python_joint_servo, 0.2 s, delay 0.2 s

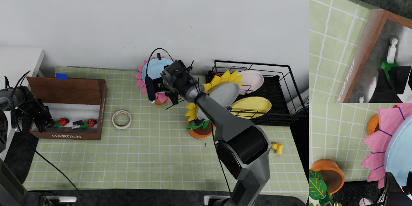R joints 32 111 -94 -19 61 -64, 418 -117 242, 36 -10 -93, 92 22 33, 18. L joints 17 118 -65 -7 42 -90, 339 381 77, 2 -9 -100, 94 33 -1, 32. Camera 5 -2 893, 47 -7 -88, -1 -100 8
right.servo_j([0.565, 1.942, -1.637, -0.328, 1.066, -1.120])
right.gripper.move(0.018)
left.servo_j([0.293, 2.067, -1.126, -0.131, 0.734, -1.570])
left.gripper.move(0.032)

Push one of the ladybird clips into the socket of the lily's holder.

left.servo_j([0.292, 2.067, -1.127, -0.131, 0.732, -1.568])
left.gripper.move(0.000)
